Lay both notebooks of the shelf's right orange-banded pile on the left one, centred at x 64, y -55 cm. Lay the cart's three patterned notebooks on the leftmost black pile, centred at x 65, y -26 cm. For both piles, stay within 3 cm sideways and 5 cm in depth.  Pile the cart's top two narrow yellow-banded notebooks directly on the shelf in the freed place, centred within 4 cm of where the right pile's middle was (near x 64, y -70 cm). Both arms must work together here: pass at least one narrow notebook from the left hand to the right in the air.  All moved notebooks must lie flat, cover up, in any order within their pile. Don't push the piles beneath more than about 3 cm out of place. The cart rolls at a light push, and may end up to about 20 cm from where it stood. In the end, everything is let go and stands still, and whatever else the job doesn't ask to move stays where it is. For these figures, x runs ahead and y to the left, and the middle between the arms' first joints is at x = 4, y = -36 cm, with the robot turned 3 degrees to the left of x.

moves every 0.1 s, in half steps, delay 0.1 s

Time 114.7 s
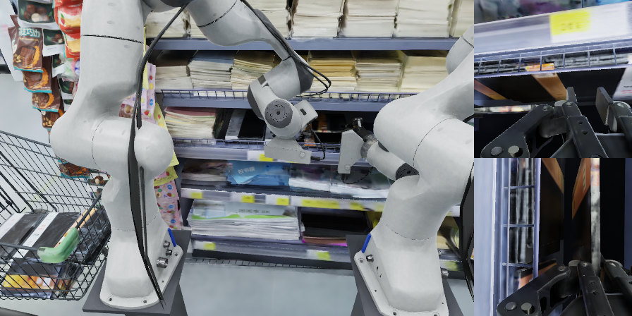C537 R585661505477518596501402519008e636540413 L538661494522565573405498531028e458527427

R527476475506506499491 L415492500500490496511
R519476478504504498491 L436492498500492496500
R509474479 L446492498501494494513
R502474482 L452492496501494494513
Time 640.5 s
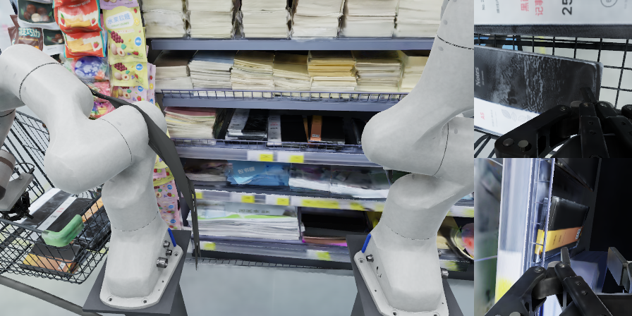C537 R611652479490548587495412548044e594511389 L296721461517596524475527407000e365575424

L517494575
L514500572
L510506566
L507512559
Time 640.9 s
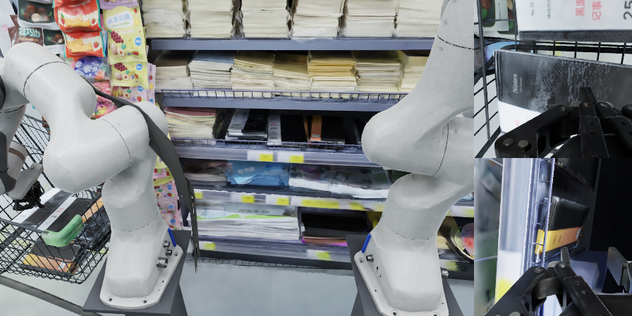C537 R611652479490548587495412548044e594511389 L301719475518595525474529408000e368575429

L501514544
L500516536
L496516532
L495516528
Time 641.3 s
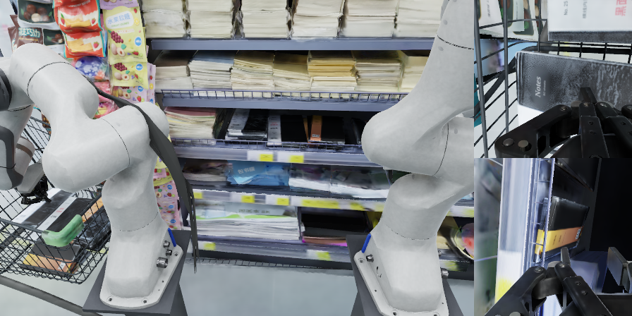C537 R611652479490548587495412548044e594511389 L303720482518595525474530408000e369577432

L495516526
L494514519
L494516517
L492516515
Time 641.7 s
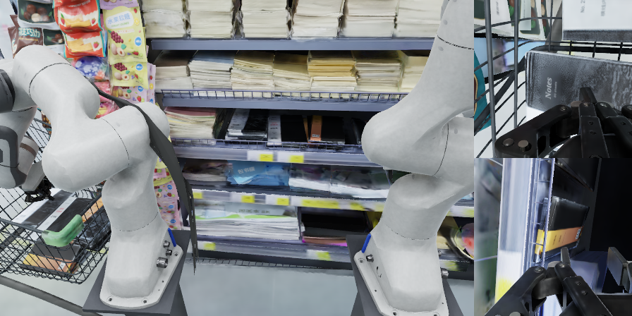C537 R611652479490548587495412548044e594511389 L304721486518595526474530408000e370578433

L492516513
L493518509
L493520507
L492516503
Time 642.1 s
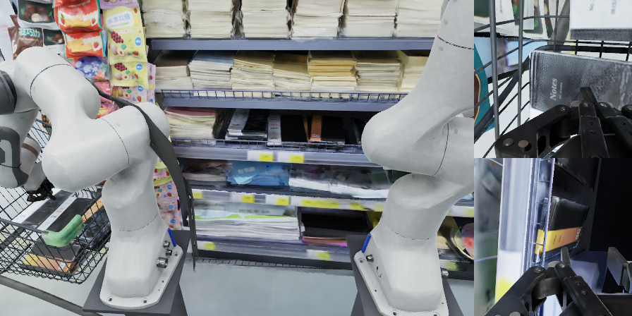C537 R611652479490548587495412548044e594511389 L304722488518595526475530408000e370580433

L490514501
L490510501
L490508501
L490506501
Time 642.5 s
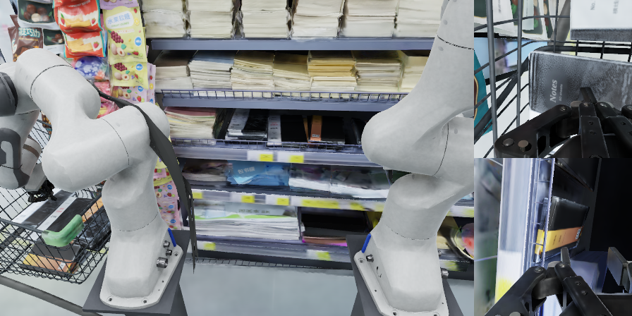C537 R611652479490548587495412548044e594511389 L304723488518595526475530408000e370581434

L490506501
L492506499
L494506497
L496504496
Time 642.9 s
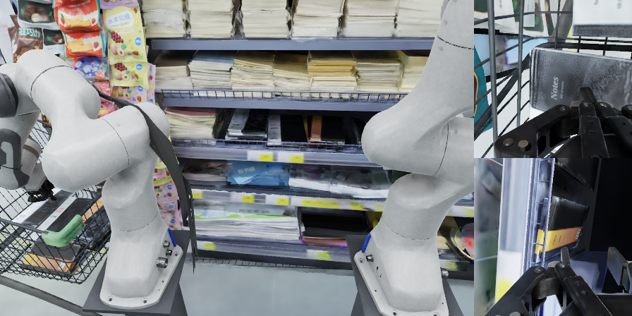C537 R611652479490548587495412548044e594511389 L304724488518595526475530408000e370582434

L496502496
hold
hold
L502496498
